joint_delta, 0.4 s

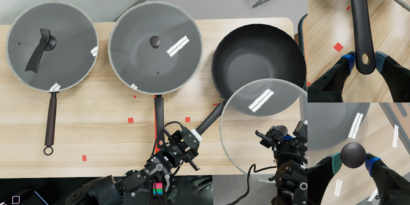R joints -17 35 22 104 36 -22 -62, 256 -375 171, 49 -30 -82, -52 -85 0, 34. L joints -22 -8 72 78 -34 11 31, 239 -130 87, 37 -62 -69, -78 -61 14, 30. Camera 294 -9 851, 9 1 -100, -2 -100 -2

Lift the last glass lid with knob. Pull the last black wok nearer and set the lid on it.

R712520363355466481466466 L574482524577551529514470
